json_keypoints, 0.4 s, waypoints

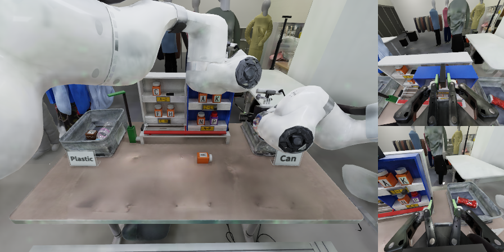R 543 -270 219, 93 -12 -35, -12 -99 0, 56. L 632 -104 343, 94 8 -34, 9 -100 0, 26. Camera -58 15 561, 83 -3 -55, -2 -100 2
{"right": {"points": [431.7, -256.6, 261.0, 548.0, -232.5, 219.2, 538.7, -308.4, 219.3]}, "left": {"points": [519.7, -114.0, 383.8, 634.0, -127.2, 342.8, 630.1, -81.4, 342.8]}}

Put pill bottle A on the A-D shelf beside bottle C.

{"right": {"points": [431.7, -256.6, 260.8, 548.0, -232.8, 219.0, 538.7, -308.1, 219.1]}, "left": {"points": [497.2, -115.8, 390.7, 612.1, -135.4, 349.5, 607.1, -77.0, 349.5]}}
